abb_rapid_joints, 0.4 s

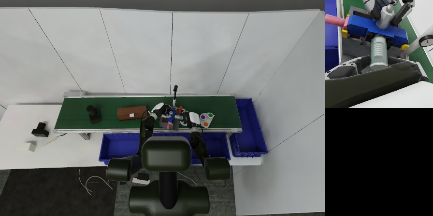R joints -4 -12 20 -5 -40 21 -5, 444 -105 92, 40 70 -59, 91 -23 33, 28, tips -5 123 171, -8 170 177, -15 118 112, -34 121 109, -54 124 107. L joints -21 -9 -1 6 51 11 -40, 459 -38 125, -15 -83 -53, 98 -19 1, 23, tips 6 133 165, 8 175 171, 20 125 109, 38 127 108, 58 129 106. Camera -161 9 1270, 51 2 -86, -1 -100 -2
T_ROB_R: MoveAbsJ [-3.7,-12.1,20.1,-4.8,-39.5,20.9,-4.7], vmax, fine, tool0;
T_ROB_R: g_MoveTo 28.0;
T_ROB_R: Set_thumb [-5.3,122.9,171.2];
T_ROB_R: Set_index [-7.6,169.9,176.5];
T_ROB_R: Set_middle [-14.9,118.4,111.5];
T_ROB_R: Set_ring [-34.2,120.8,109.1];
T_ROB_R: Set_little [-54.0,123.7,107.4];
T_ROB_L: MoveAbsJ [-20.8,-8.6,-0.8,5.7,50.8,11.0,-39.9], vmax, fine, tool0;
T_ROB_L: g_MoveTo 22.9;
T_ROB_L: Set_thumb [5.6,132.6,165.3];
T_ROB_L: Set_index [7.8,175.3,170.7];
T_ROB_L: Set_middle [19.5,124.9,108.6];
T_ROB_L: Set_ring [38.2,126.6,108.4];
T_ROB_L: Set_little [57.7,129.1,105.7];

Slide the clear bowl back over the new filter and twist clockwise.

T_ROB_R: MoveAbsJ [-5.4,-2.9,5.1,-11.5,-50.3,25.9,24.3], vmax, fine, tool0;
T_ROB_R: g_MoveTo 0.0;
T_ROB_R: Set_thumb [-5.4,122.5,171.4];
T_ROB_R: Set_index [-7.6,169.6,176.4];
T_ROB_R: Set_little [-53.9,123.7,107.3];
T_ROB_L: MoveAbsJ [-20.8,-8.6,-0.9,5.7,50.7,11.0,-40.0], vmax, fine, tool0;
T_ROB_L: g_MoveTo 0.0;
T_ROB_L: Set_thumb [5.5,132.3,165.5];
T_ROB_L: Set_index [7.7,174.4,170.4];
